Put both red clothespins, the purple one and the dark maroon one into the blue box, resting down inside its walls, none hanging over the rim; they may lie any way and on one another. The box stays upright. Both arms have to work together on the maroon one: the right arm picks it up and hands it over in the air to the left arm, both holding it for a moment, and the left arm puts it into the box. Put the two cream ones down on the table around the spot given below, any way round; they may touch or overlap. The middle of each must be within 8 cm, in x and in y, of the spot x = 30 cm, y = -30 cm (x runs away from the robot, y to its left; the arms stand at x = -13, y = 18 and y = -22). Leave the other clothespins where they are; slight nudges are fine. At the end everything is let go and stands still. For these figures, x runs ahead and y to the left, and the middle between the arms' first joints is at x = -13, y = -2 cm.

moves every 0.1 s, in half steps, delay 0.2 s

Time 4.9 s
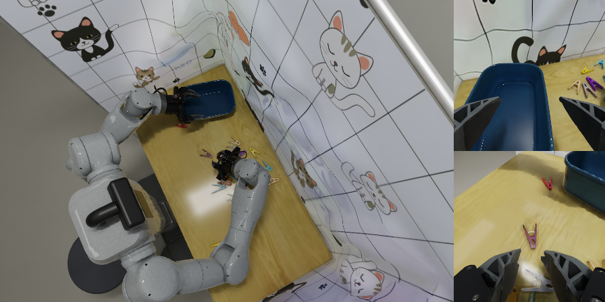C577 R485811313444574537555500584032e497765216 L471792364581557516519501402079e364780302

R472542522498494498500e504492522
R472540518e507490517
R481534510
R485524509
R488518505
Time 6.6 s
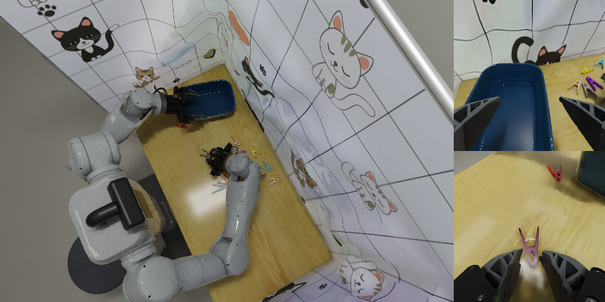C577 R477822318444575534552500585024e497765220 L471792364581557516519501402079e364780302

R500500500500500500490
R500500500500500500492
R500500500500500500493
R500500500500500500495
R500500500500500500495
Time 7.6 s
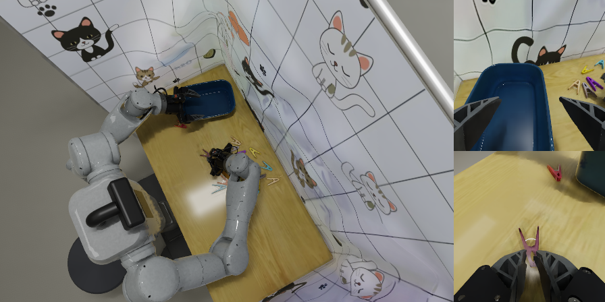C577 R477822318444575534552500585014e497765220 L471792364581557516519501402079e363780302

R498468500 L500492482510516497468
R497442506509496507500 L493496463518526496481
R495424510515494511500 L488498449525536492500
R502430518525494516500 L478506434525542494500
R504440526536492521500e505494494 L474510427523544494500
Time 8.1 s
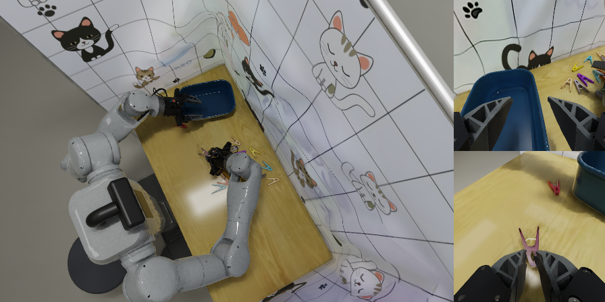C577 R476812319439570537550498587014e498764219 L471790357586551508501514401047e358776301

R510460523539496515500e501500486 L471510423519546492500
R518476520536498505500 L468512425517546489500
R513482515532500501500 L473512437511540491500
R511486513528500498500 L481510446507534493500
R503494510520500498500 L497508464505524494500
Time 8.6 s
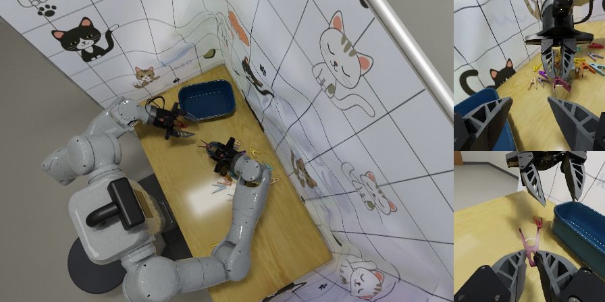C577 R478801325431548553547473584014e498764217 L465792337588543479463532413047e348768299

R501498512512502499500 L510512475502516496500
R497502506 L509506489502508496500
L502502496
hold
hold
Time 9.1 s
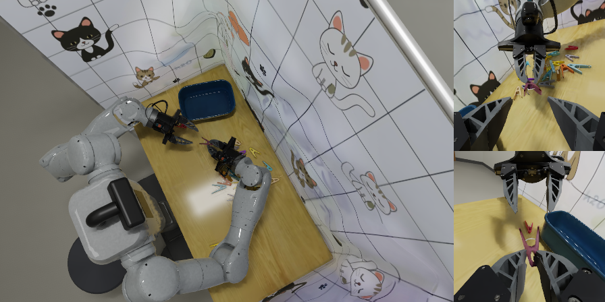C577 R478800327431543558546464581014e497766215 L465793332586541469454536419047e348768301

hold
L515510491
L528516482
L536518477
L540518479
L531514485
L523508490
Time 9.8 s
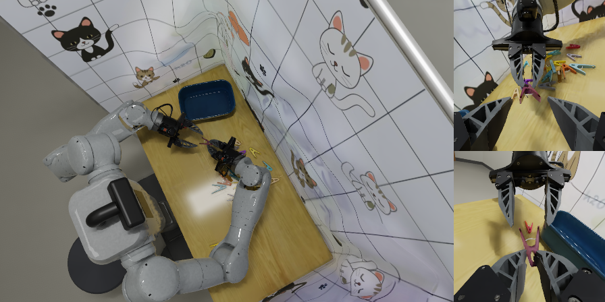C577 R478800327431543558546464581014e496766215 L471797328586541470454537419047e350770302

L510506497
L504502498
hold
hold
hold
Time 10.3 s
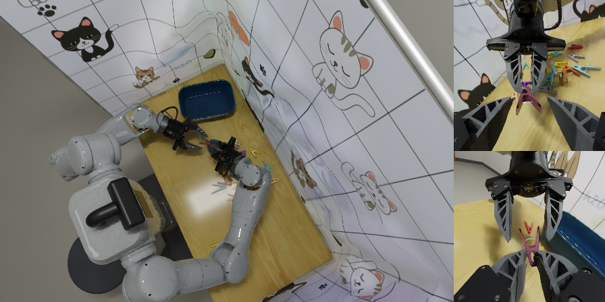C577 R478800327431543558546464581014e496766215 L474798327586541469454537419047e352772303

hold
L500500502500500500495
L500500502500500500495
L500500500500500500490
L500500500500500500490
L500500500500500500490
L500500500500500500490
L500500500500500500490
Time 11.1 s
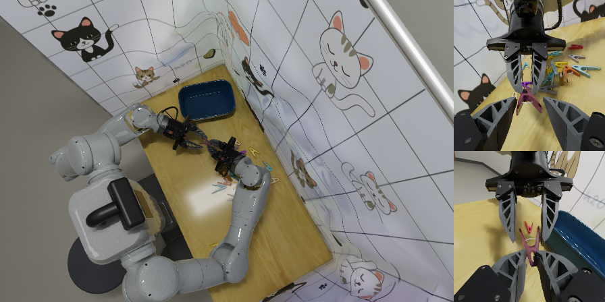C577 R478800327431543558546464581014e496766215 L474798327586541469454537419031e352772303

L500500500500500500490
L500500500500500500495
L500500500500500500495
L500500500500500500495
L500500500500500500505
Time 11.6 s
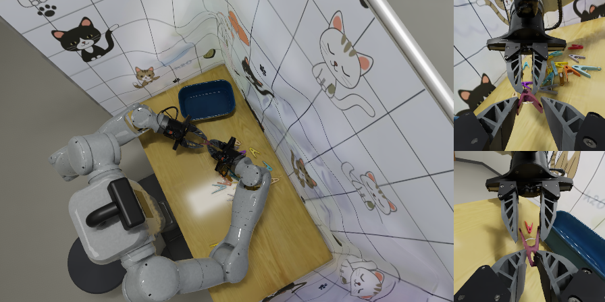C577 R478800327431543558546464581014e496766215 L474798327586541469454537419029e352772303

hold
hold
R500500500500500500523
R500500500500500500523
R500500500500500500514
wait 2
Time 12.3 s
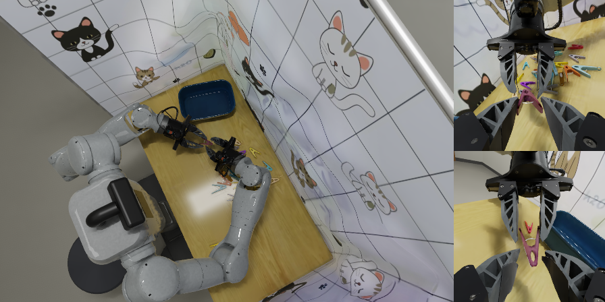C577 R478800327431543558546464581036e496766214 L474798327586541469454537419029e352772303

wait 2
R519490486502508502500 L490494503498498502500
R537482471501516506500 L479490508
R552486458505534514500 L470480518500494502500
R554490457510548521500 L466474525500490504500
R548504452510552525500 L466466539497480508500
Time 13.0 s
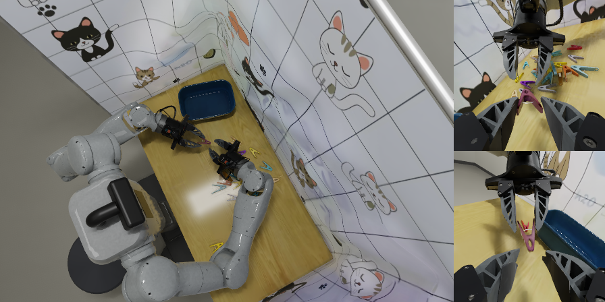C577 R485796324438538569559464573036e494767206 L471796329586541471455535418029e350771301

R544508456510552529500 L471462552497472512500
R542512459507552531500 L483466557497470512500
R540514461507552533500e428524431 L493472558497470512500
R538514461505550535500e425522441 L503482558497470510500
R537518463503552536500 L509486559497470510500
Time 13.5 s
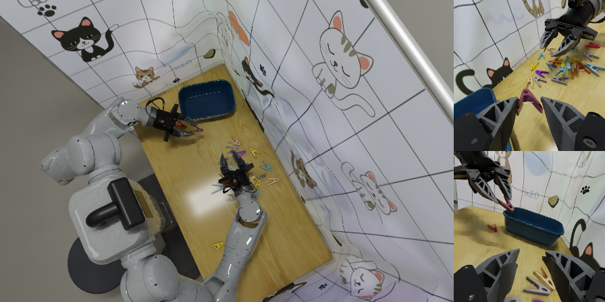C577 R499796315472518594592479531036e482772185 L465789341586550489473527408029e349769299

R539518465499552534500 L513496561495468510500
R535518465497548536500 L517500564493468507500
R539516465495548536500 L521512564489470507500
R541516465493550536500 L522520570489468507500
R541514469489548533500 L524530568488470505500
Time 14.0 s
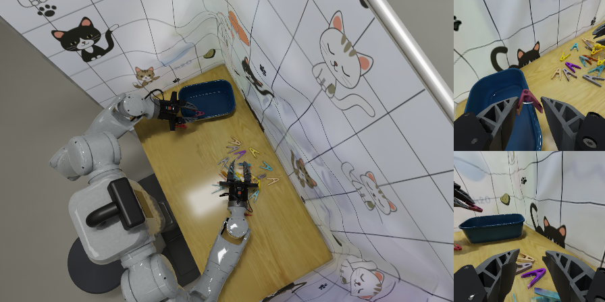C577 R512800306514517597598510484036e466776176 L468790358581558511499519402029e355774304

R543514470485548533500 L525538564488472503500
R547510470481548530500e447532536 L519546558488474503500
R547508472477546528500e449540558 L518550546486478503500
R548504474474546522500 L513554535488484503500
R548502476470546518500 L510552527490488501500
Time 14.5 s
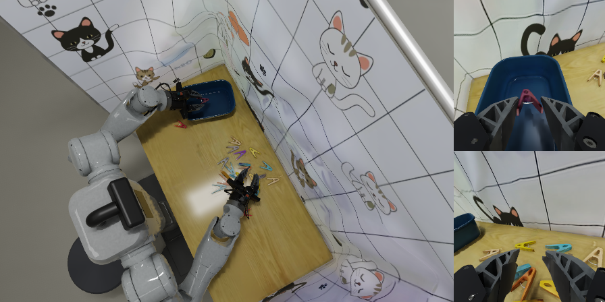C577 R525806297548543577574528439036e454781181 L472800374574564524523509403029e366781308

R548500482471542512500 L505548516494490501500
R547498488469540505500 L503544510496492500500
R541504490470536501500 L504538504
R532502499476530500500e515504584 L502534504496498502500
R522506502482524500500e519498556 L500524502
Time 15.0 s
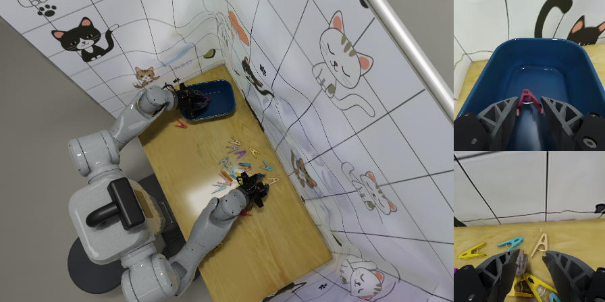C577 R537809289566565536541509409036e449788204 L474812378571565526531504405029e372784307

R515504507490516499500 L500516500e511506487
R507502509496508500500 L500508500e509504487
R502500504
R500498504
hold
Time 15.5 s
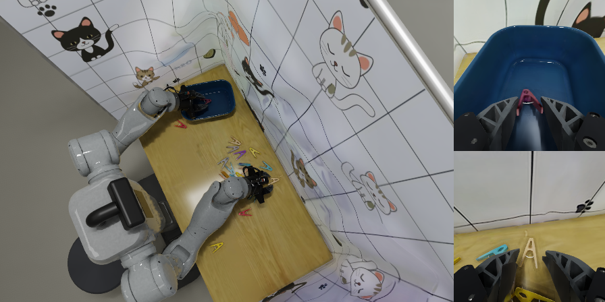C577 R541810289570568520528500404036e451789216 L474815378571566525531503405029e374785305

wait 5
R510512503 L500500500500498500515
R518524504 L500500500500498500515
R526536502498498502500 L500500500500500500509
R532542505
R532538503e541494490 L498474500502496498500
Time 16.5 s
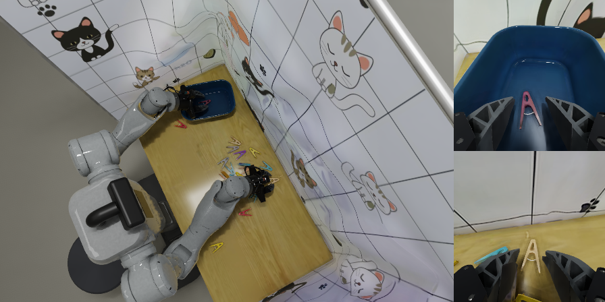C577 R543815290570569521529500404036e454788215 L474816378571566526532503405042e374785304

R526534502e537494489 L496450498502494496500
R520524502 L488432495508490481500
R512518503 L480428494513488469500
R506508501 L478454496510490477500
R504502498 L486476499507496485500
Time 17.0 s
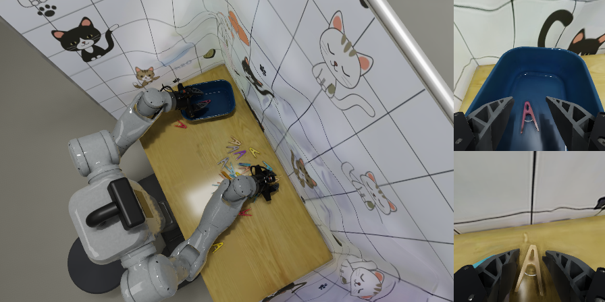C577 R549822292570569521529500404036e460787214 L472803378577555533538503407042e374785299

L494490499503500492500
L494500499
Le507502493
Le507502493
hold
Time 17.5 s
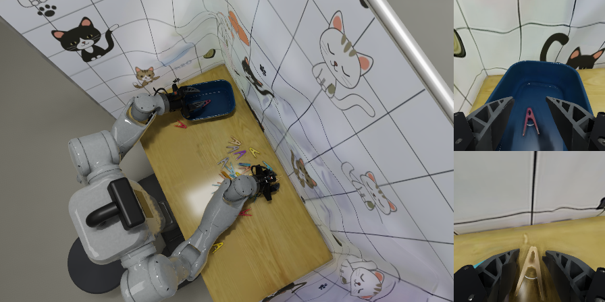C577 R549822292570569521529500404036e460787215 L471800377580549536539503408042e373784291

hold
hold
R500500500500500502495
R500500500500500502495
R500500500502502500490
R498500500502502500490
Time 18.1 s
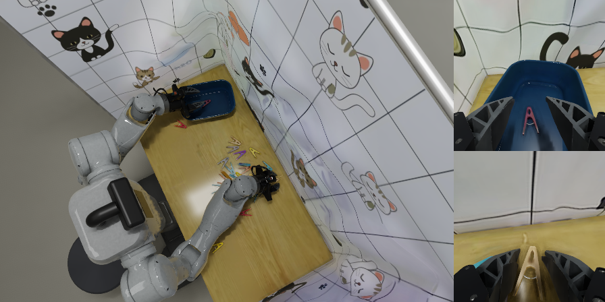C577 R550822291569569521529500404032e461787214 L471800377580549536539503408042e374784290

R498500500500500500490
R498500500500500500490
R498500502500500500490
R498500502500500500491
R498500502500500500495
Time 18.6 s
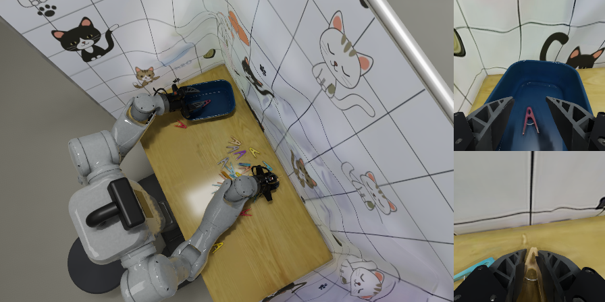C577 R550822291569569521528500404017e461787214 L471800377580548536539503408042e374784290

R498500500500500500495
R498476496500500500495
R499452490502498500505
R500440452508494499500
R498442411510492497500
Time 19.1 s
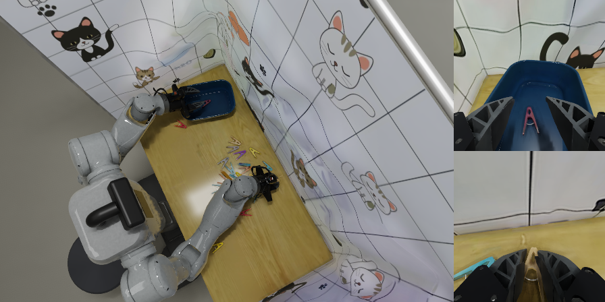C577 R549818291569569521530500404017e460787210 L471800377580548536539503408042e374784290

R499468373504496496500
R496490363502496500500e486474356
R495516367496498504500e492462363
R499524375490500503500
R494542409492500505500
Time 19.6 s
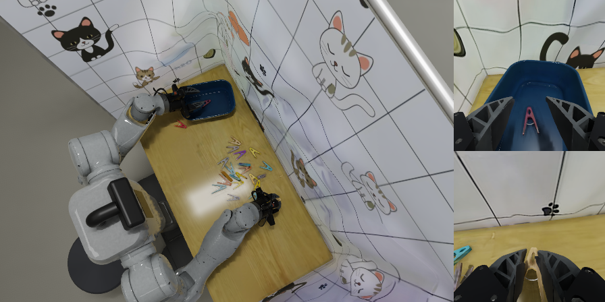C577 R549811263568568528535505406017e457784188 L471800377580548536539503408042e374784290

R498550434494500503500
R497548464494500503500e503478462
R498538480e510484477
R496520496
R498506498
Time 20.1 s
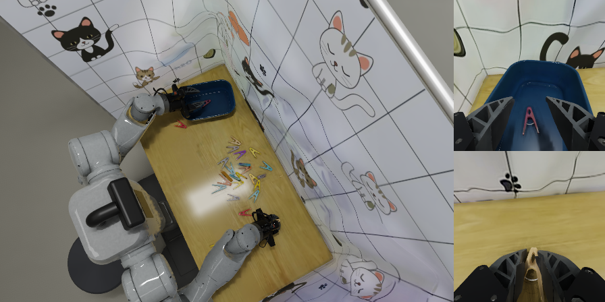C577 R548821249566571525535501406017e455778173 L471800377580548536539503408042e374784290

hold
hold
R500502500500500500522
R500502500500500500522
R500500500500500500514
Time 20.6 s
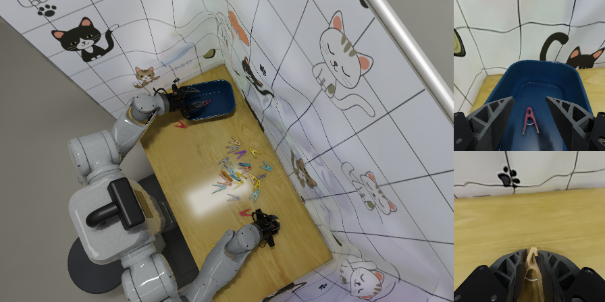C577 R548822249565571525535501406024e456777172 L471800377580548536539503408042e374784290

hold
hold
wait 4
R496474500 L487494485499498492500
R494448501500502498500 L474486472497496484500
R455436510499508492500 L444490453496500480500
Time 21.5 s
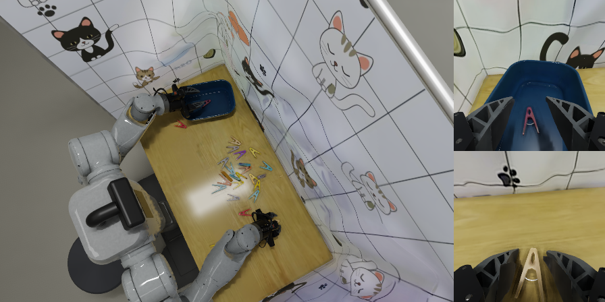C577 R548821249565572525535501406038e454778173 L470799376581546536540502408042e373783287

R414442521495512490500 L421492441496502480500
R373470531498512498500e438516517 L410504450499506490500
R361492534499512506500e430512518 L415506461500510498500
R367504529501508516500 L434510476500510502500
R381504528504506522500 L453514486502510502500e456470502
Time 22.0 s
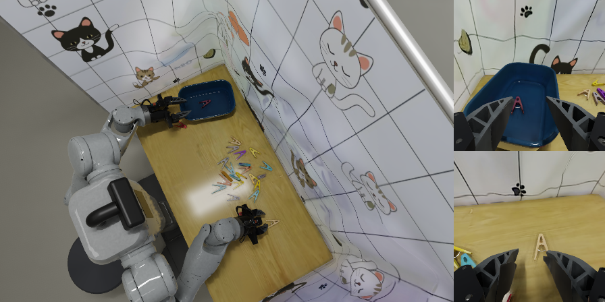C577 R527809251571569513524494403038e444780177 L453796364589534531535495406042e366774271

R418508517504506520500 L476510494502506502500e465480509
R445512513504504518500 L488510497
R473508506501502510500e463506529
R492502503e476504520
hold
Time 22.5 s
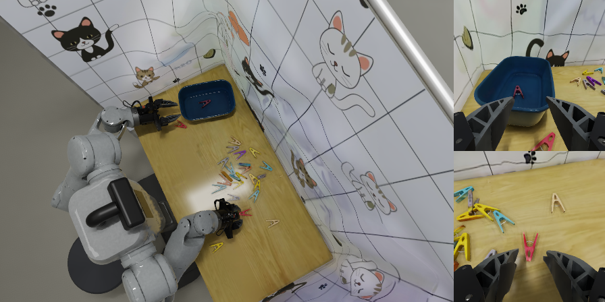C577 R508810255561578512520499402038e432783183 L447798362589535528531497405042e359770270

hold
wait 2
R506512501
R514524503
R522538500
R528542500
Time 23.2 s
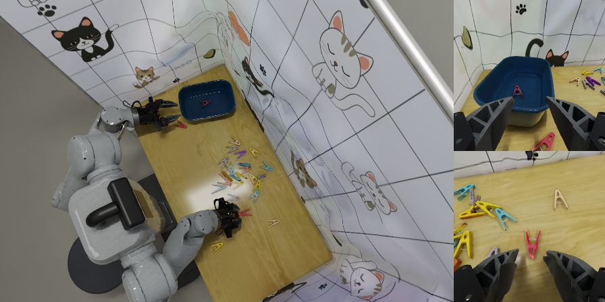C577 R509813256560579513520501402038e430783185 L447798362590535527531496405042e359770270

R526538500
R524532500
R518522500
R514516499
R510508501
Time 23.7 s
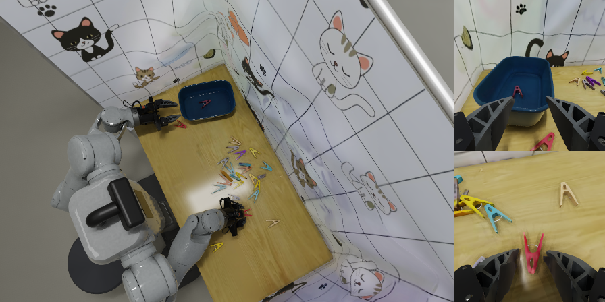C577 R514822257560579513520500402038e434783184 L447798362590535527531496405042e359770270

R506502499
hold
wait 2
R502500498500500500495
R502500500500500500495
R500500500500500500490
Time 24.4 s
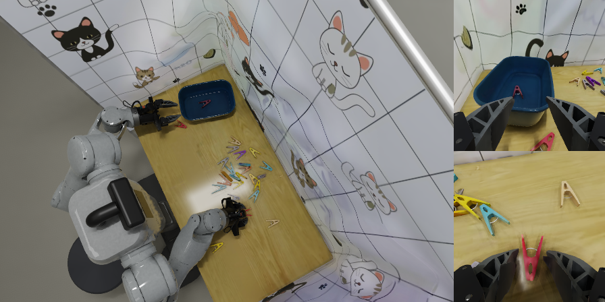C577 R515823257560579512520500402037e435783184 L447798362590535527531496405042e359770270

R500500500500500500490
R498500500500500500490
R498500500500500500490
R500500500500500500490
R498502500500500502490
